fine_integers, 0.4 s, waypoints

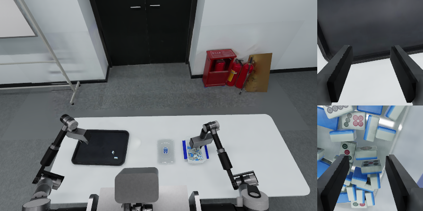R 485 -349 51, 0 0 -100, 25 -97 0, 31. L 491 464 194, 1 0 -100, -26 -97 0, 32. Camera -62 -64 1258, 63 0 -78, -2 -100 -2
48524,-34852,5108,-31140,-3975,-33,3121,49121,46361,19419,31149,-4068,193,3222

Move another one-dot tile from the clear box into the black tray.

48524,-34852,4308,-31049,-4784,-27,3100,49137,46620,19397,31090,-4049,120,3162
